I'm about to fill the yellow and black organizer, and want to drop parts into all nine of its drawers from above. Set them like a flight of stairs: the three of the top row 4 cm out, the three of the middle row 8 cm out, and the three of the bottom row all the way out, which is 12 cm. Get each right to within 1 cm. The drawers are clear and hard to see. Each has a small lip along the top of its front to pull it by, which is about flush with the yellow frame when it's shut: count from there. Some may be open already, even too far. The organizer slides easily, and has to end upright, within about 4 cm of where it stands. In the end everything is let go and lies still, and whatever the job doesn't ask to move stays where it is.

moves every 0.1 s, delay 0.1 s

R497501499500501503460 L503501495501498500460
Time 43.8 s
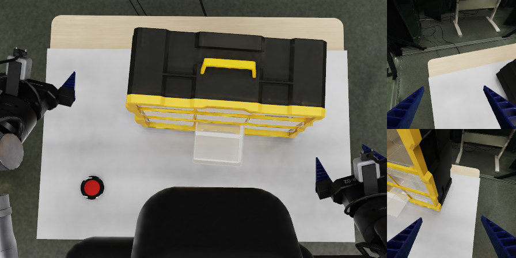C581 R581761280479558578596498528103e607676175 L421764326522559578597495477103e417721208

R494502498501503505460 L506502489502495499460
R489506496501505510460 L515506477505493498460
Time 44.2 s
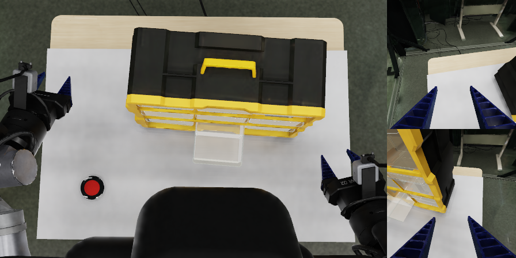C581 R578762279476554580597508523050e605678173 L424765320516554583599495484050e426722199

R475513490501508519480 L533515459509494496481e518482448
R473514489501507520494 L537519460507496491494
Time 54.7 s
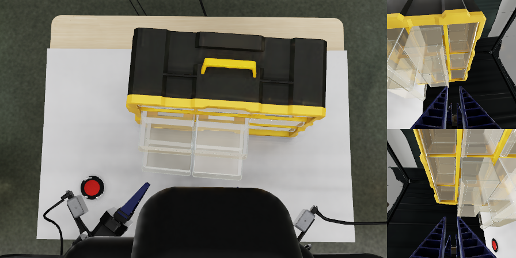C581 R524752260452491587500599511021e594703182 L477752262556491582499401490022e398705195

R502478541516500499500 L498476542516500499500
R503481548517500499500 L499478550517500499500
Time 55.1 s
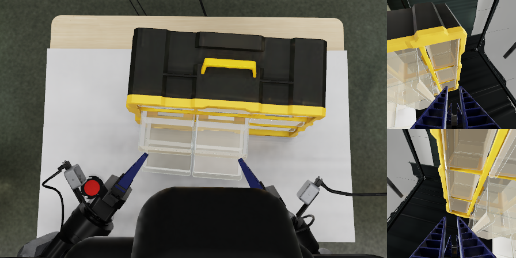C581 R526743276452472583501595532021e593710191 L477744279556473578498405468022e401710205

R502488541515500499500 L500486542515500499500
R501492529510500499500 L500490530511500500500
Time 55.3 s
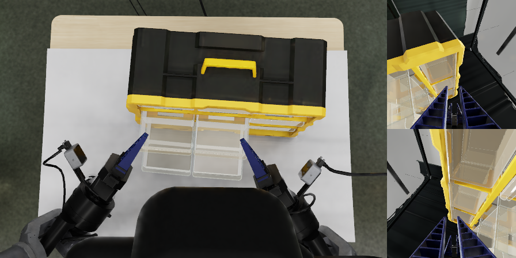C581 R526740285452463580501590543021e591714198 L477741288556464574497409458022e403713211

R500494519506501499500 L500492520507499500500
R500498508 L500495509503499500500
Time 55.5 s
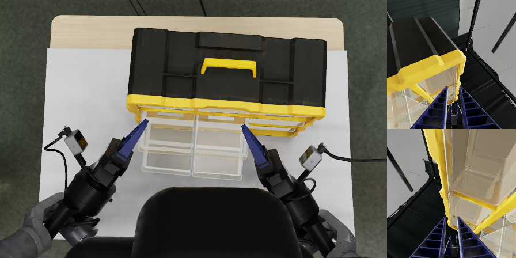C581 R527739290452459577502588548021e590716203 L477739293556459572497412452022e406715216

R500499503 L501496504
L500497502
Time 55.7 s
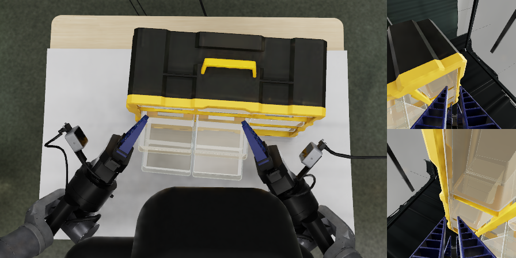C581 R527738292452457577502587550021e589717204 L477739294556458572497413451022e406716216

L500497501
L500498501
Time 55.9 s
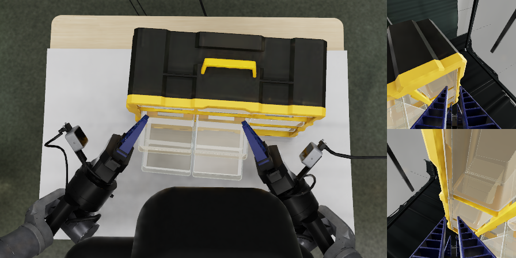C581 R527738292452457577502587550021e589717204 L477738294556458572497413451022e406716216

L500498501
hold
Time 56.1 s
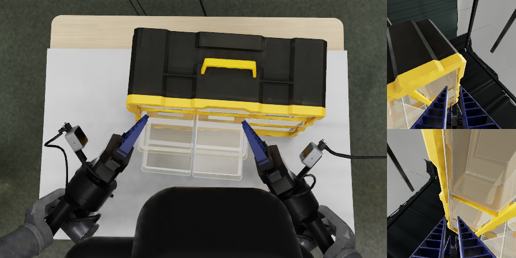C581 R527738292452457577502587550021e589717204 L477738294556458572498413451022e406716216

hold
hold
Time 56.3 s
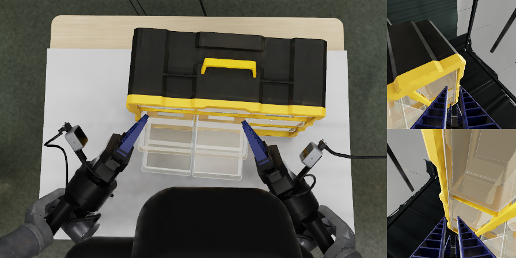C581 R527738292452457577503587550021e589717204 L477738294556458572498413451022e406716217

R499496506 L500496506
R500493511 L501492512
R501491512 L501491513
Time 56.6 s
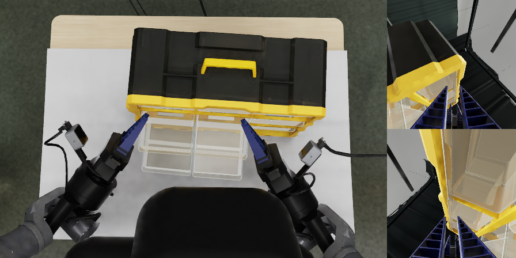C581 R526737293452458577503587550021e590717205 L477737296556458572498413451022e406715217

R502493510 L501492511
R501496505500499500478 L500496507500500500478
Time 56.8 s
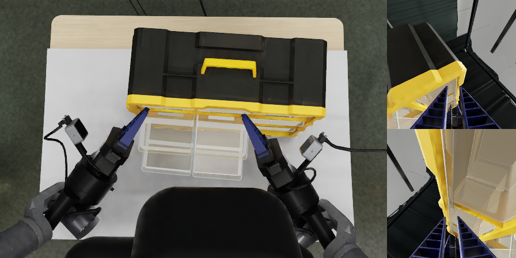C581 R527736295452458577503587550021e590716205 L477736298556458572498413451022e405715218

R501499502500500500478 L500497503501500500478
R501501501499500500491 L500499501500500499491
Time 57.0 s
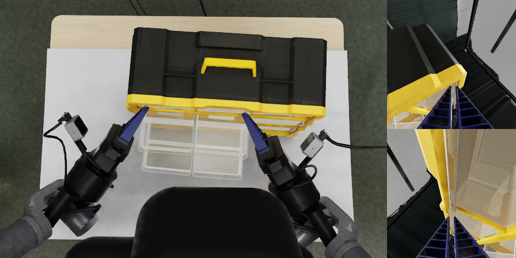C581 R527735296452457576503587550008e591716206 L477735299556458571498413451008e405715218

R501500501500500501493 L500500501500500500494
R501500500500500501493 L500500501500500500494
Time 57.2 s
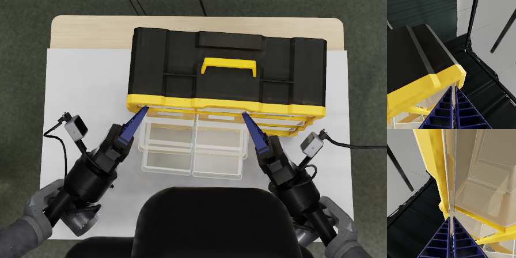C581 R527735296452458576503587550007e591716206 L477735299556458571498413451007e405715218

R501500500500500500493 L500500501500500500494
R501500496 L500500496
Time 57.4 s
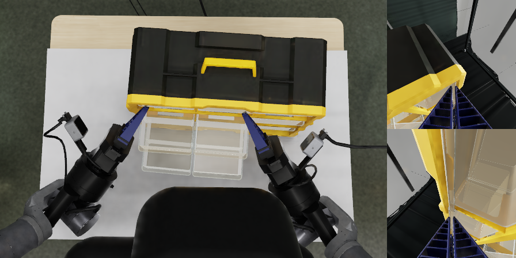C581 R527735296452457576502587550007e591716206 L477735299556458571498413451007e405715218

R500500491 L500500492
R500500481 L499500481
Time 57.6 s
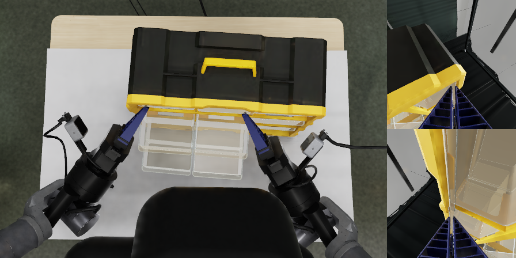C581 R527735295451458576503587550007e591716205 L477735299556458571498413451007e405715218

R500500474 L498500473
R500500478 L499500477
